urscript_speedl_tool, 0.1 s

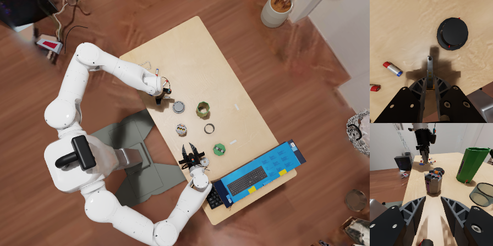R 13 1338 53, -30 51 81, 94 0 35, 36. L -141 1368 350, 10 100 -1, 0 -1 -100, 13. Camera 1407, 0 99 14, 100 0 0

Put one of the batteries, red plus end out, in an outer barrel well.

speedl(in_tool([0.000, 0.000, 0.000, 0.00, 0.00, 0.00]), a=5) # right
rq_move(149) # right
speedl(in_tool([0.017, 0.019, 0.016, -0.04, -0.06, -0.08]), a=5) # left
rq_move(255) # left
